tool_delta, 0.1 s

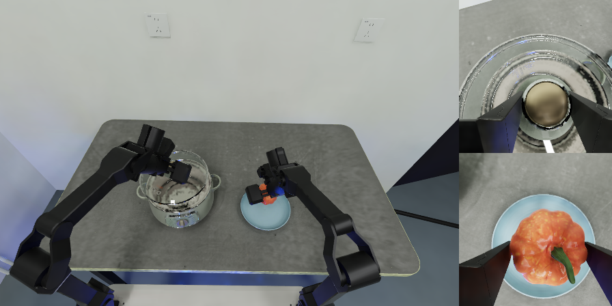R 155 727 458, -12 92 37, 95 0 31, 71. L -180 620 489, 25 79 56, 92 0 -40, 41. Camera 848, 2 74 67, 100 -2 0

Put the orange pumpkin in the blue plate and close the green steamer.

R488506523497499505460 L492510517498499502459
